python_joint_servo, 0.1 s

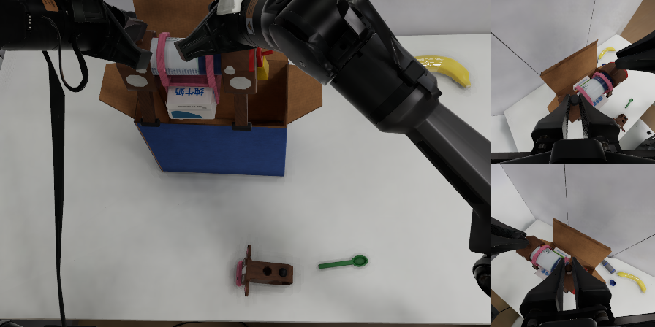R joints 48 103 -115 -16 59 18, 375 33 409, 63 42 -66, 54 -84 -2, 11. L joints -17 84 -94 -12 63 22, 372 149 395, 55 -39 -74, -60 -80 -3, 16. Camera -11 -21 851, 40 5 -92, 1 -100 -5
right.servo_j([0.839, 1.795, -2.012, -0.274, 1.023, 0.312])
right.gripper.move(0.011)
left.servo_j([-0.304, 1.460, -1.646, -0.208, 1.092, 0.389])
left.gripper.move(0.016)

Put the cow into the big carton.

right.servo_j([0.819, 1.822, -2.046, -0.277, 0.992, 0.275])
right.gripper.move(0.000)
left.servo_j([-0.288, 1.501, -1.671, -0.231, 1.062, 0.406])
left.gripper.move(0.000)
